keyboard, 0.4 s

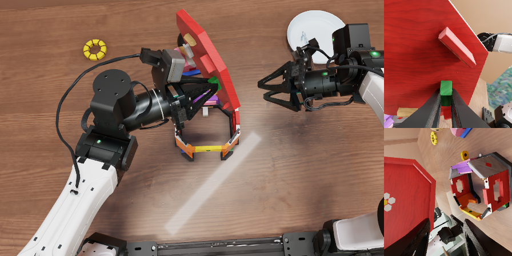R 149 640 308, -86 49 11, 46 85 -25, 40. L 24 542 269, 92 9 39, 39 -44 -81, 12. Camera 850, -2 94 33, 100 2 0

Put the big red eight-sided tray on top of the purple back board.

R> x1 L> d11 f9 w1 i4 e2 l5 x12
